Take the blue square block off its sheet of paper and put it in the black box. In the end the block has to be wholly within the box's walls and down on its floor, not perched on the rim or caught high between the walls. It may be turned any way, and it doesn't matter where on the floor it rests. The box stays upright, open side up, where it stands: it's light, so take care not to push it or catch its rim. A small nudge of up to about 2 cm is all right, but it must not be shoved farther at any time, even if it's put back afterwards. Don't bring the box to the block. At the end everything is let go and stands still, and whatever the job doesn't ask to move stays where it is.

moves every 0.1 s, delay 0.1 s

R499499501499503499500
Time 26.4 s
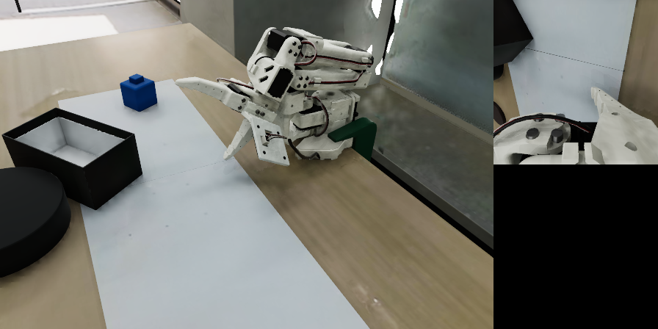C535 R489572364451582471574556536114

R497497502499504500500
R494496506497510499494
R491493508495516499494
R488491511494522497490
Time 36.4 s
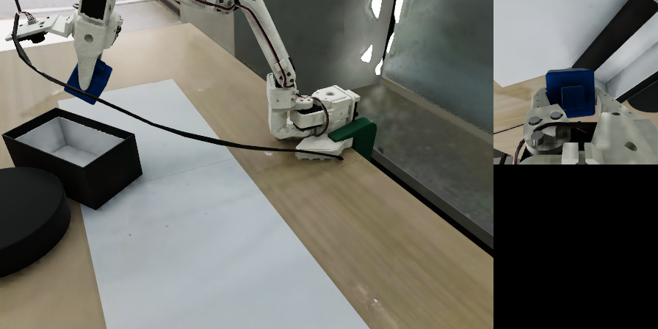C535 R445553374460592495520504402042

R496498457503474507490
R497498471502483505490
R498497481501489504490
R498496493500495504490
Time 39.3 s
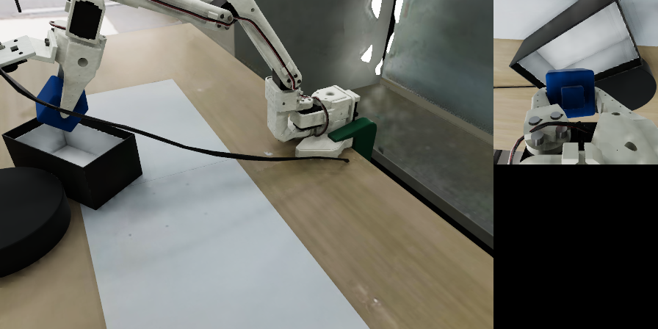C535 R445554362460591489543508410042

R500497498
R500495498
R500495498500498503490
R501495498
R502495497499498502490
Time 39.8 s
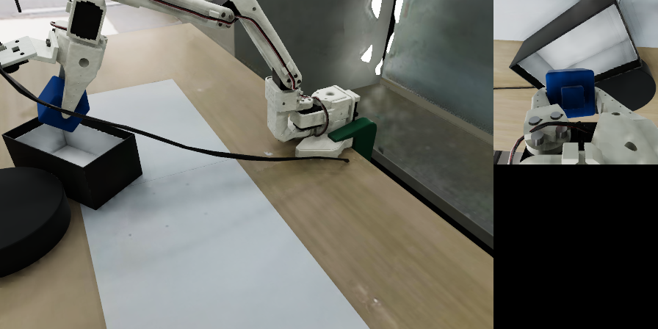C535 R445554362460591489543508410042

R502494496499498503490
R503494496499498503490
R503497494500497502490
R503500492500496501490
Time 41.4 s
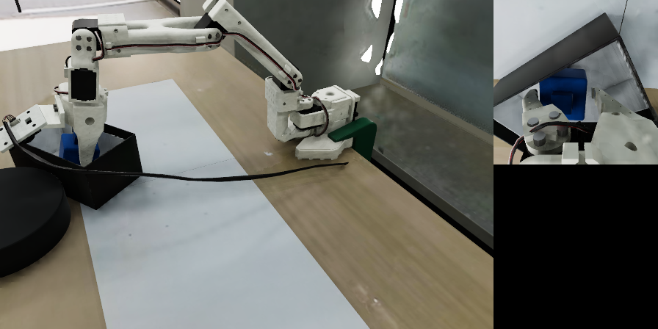C535 R447572361478597494546504411054

R499497498
R499497498
R499497499
R499498499
R499498498
R499497498
R499498499
R499497498
R499497498
R499498498
R499497499
R499497498
R498497498
R499497499
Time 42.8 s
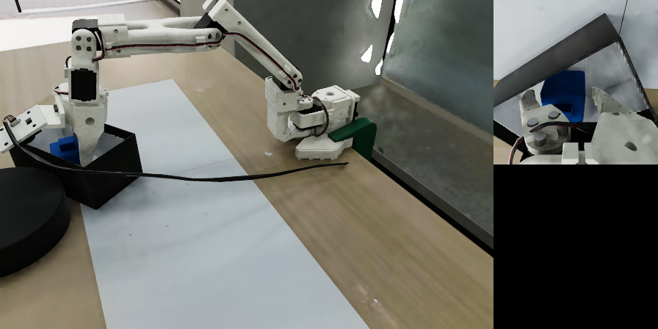C535 R447572361479598494546504411054

R499497499
R499497498
R498496498
R499497498
R499497498
R499498498
R498496498
R499497499
R498497498
R499498498
R499497498
R499497499
R499498499
R499497498
R500495497
R500492496500498501500
R500480493499496504500
R501470490498495507500
R508466496498497506500
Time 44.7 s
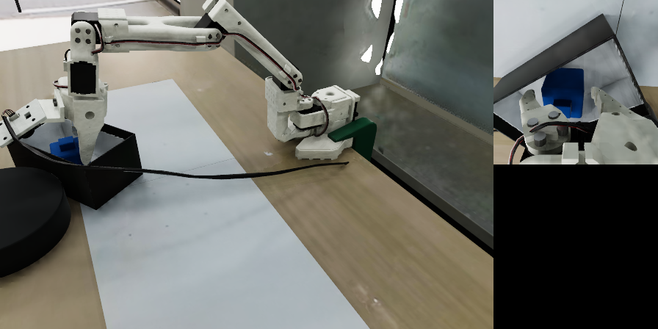C535 R448569361479597494547504412054

R512463505498500505500
R516471507
R518481505500498500500
R513488503
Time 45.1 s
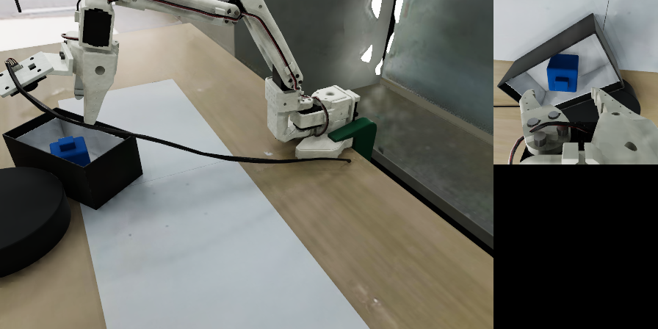C535 R453555362473596492547505412054

R507494501
R503497499
R500496499
R500497499
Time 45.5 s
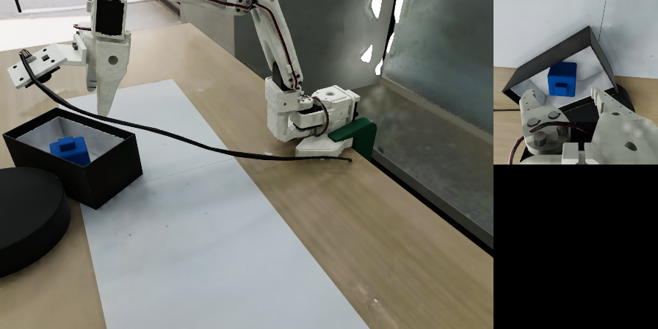C535 R455555362475596492548505412054

R499497499
R499497498
R499497498
R500498498
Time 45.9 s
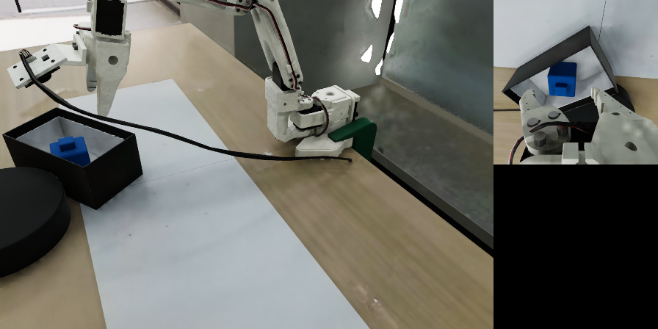C535 R455555362475596492548505412054

R500497499
R499497499
R499497499
R499496499
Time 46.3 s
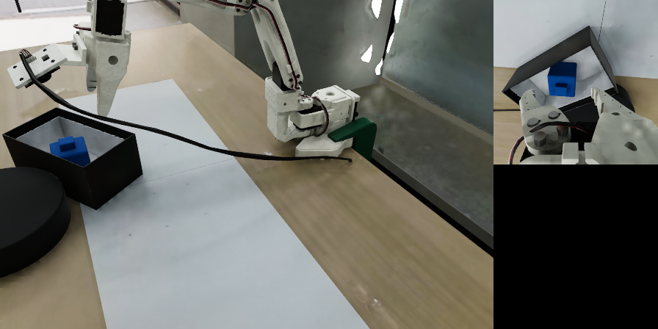C535 R455555362475596492548505412054

R499497498
R499497499
R499497499
R500497498
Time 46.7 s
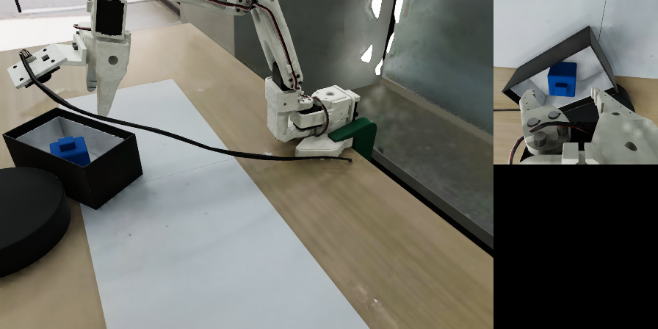C535 R455555362475596492548505412054

R499496498
R499497499
R499497499
R499497498
R500497498
R500497499
R499497499
R499497499
R499498499
R499497498
R499497498
R500497498
R499497499
R499497499
R499496499
R500497498
R499498499
R499497499
R499497499
R499497498
done
